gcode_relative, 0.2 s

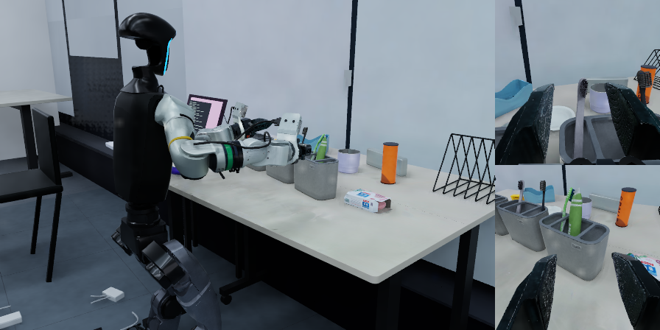R 276 -286 174, 88 46 -15, 46 -89 -2, 44. L 427 46 184, 96 -20 19, -21 -98 1, 40. Camera -510 -1138 450, 56 78 -27, 81 -59 -1

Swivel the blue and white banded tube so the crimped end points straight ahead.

T1 G91 G1 X0.0 Y0.0 Z0.0 A0.0 B0.0 C0.0 S45.0
T2 G91 G1 X-7.0 Y1.9 Z0.3 A1.9 B2.0 C-1.4 S40.3
